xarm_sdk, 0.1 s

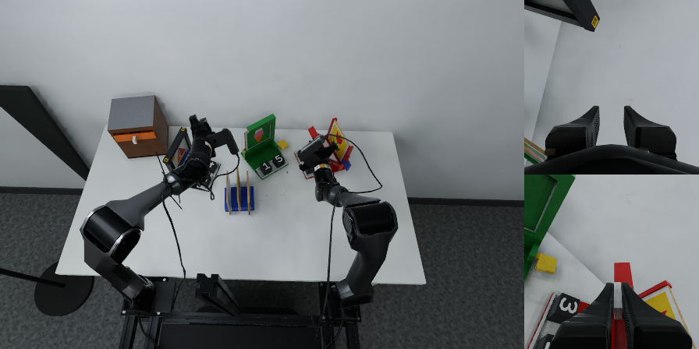R 486 -218 150, 96 10 -27, 27 -69 68, 8. L 471 140 247, 91 10 -39, 34 33 88, 26. Camera -98 -50 1001, 47 1 -88, 3 -100 1
right.set_servo_cartesian([486.0, -217.9, 149.5, 112.1, -43.2, 80.4])
right.set_gripper_position(67)
left.set_servo_cartesian([471.3, 139.9, 247.0, 114.1, 15.3, 103.2])
left.set_gripper_position(219)

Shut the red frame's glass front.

right.set_servo_cartesian([487.3, -221.8, 156.9, 113.4, -45.4, 79.6])
right.set_gripper_position(0)
left.set_servo_cartesian([471.3, 139.9, 247.0, 114.0, 15.3, 103.2])
left.set_gripper_position(221)
